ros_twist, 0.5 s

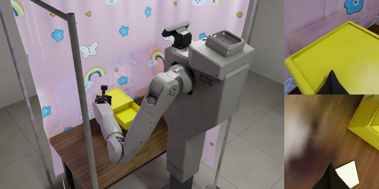R 440 -56 94, 13 44 -89, 82 46 34, 0. L 603 188 233, 64 -64 -43, -71 -71 0, 0. Camera -818 1019 1379, 64 -52 -56, -63 -78 0

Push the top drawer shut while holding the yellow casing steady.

right_twist: {linear: {x: -0.113, y: 0.028, z: 0.039}, angular: {x: 0.41, y: 0.10, z: -0.19}}
right_gripper: {position: 0.000}
left_twist: {linear: {x: 0.000, y: 0.000, z: 0.000}, angular: {x: 0.00, y: 0.00, z: 0.00}}
left_gripper: {position: 0.000}
